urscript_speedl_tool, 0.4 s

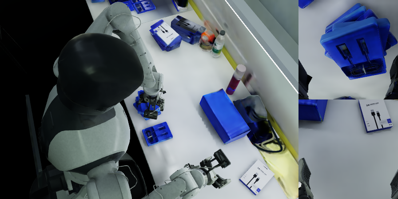R 311 1129 315, 73 57 39, 48 -2 -88, 120. L 16 1232 687, 0 100 0, -99 0 16, 120. Camera 1348, 0 86 51, 100 0 0

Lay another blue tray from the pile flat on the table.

speedl(in_tool([0.000, 0.000, 0.000, 0.00, 0.00, 0.00]), a=5) # right
rq_move(0) # right
speedl(in_tool([-0.085, 0.037, -0.001, 0.00, -0.01, -0.77]), a=5) # left
rq_move(1) # left
